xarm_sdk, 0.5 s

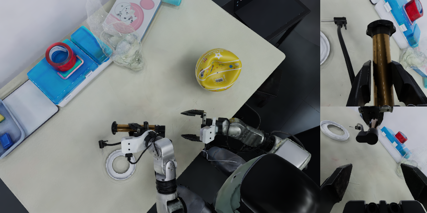R 270 -57 139, 79 57 -23, 58 -56 59, 79. L 395 85 147, 80 9 -59, 53 -58 62, 26. Camera 189 139 977, 21 -21 -95, -72 -70 -1
right.set_servo_cartesian([270.0, -56.9, 138.7, 110.9, -50.6, 109.5])
right.set_gripper_position(829)
left.set_servo_cartesian([395.3, 84.6, 146.9, 133.7, -30.6, 70.2])
left.set_gripper_position(275)

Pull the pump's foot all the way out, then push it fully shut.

right.set_servo_cartesian([256.3, -69.3, 143.8, 109.0, -51.1, 111.5])
right.set_gripper_position(832)
left.set_servo_cartesian([382.7, 149.8, 128.7, 150.2, -36.6, 55.5])
left.set_gripper_position(5)
